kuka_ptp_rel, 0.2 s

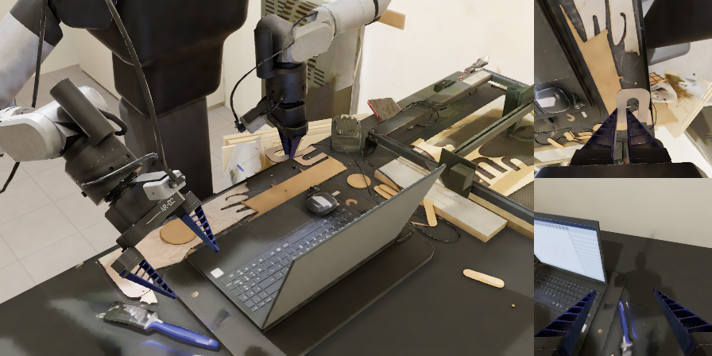R joints 2 -49 -13 -127 -52 61 -85, 435 -319 206, 77 22 -60, 26 -97 -2, 103. L joints -67 53 -81 -136 60 85 95, 202 131 84, 0 0 -100, -96 28 0, 18. Camera 922 -651 809, -57 56 -60, 70 71 0

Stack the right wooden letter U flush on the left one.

L: PTP_REL {A1 3.72, A2 12.66, A3 0.29, A4 -2.11, A5 -0.55, A6 -6.25, A7 4.73}
L: GRIP(0.0)
